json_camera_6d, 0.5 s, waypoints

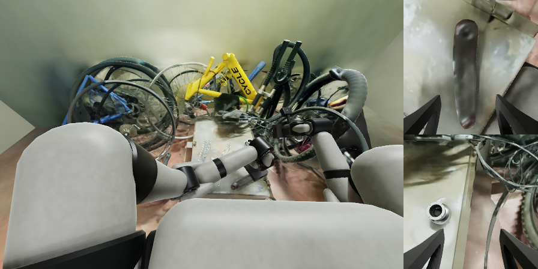R 400 -16 695, -6 4 100, 100 -4 6, 56. L 248 191 628, 19 60 77, 39 67 -62, 55. Base. Camera 935, 0 -69 -72
{"right": {"position": [0.400, -0.016, 0.695], "rotation": [-0.045, -0.998, 0.033, 0.997, -0.043, 0.063], "gripper": 0.056}, "left": {"position": [0.248, 0.191, 0.628], "rotation": [0.898, -0.427, 0.107, 0.395, 0.673, -0.625], "gripper": 0.055}, "base": [0.000, 0.000, 0.000]}

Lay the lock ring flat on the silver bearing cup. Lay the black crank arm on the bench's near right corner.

{"done": true}
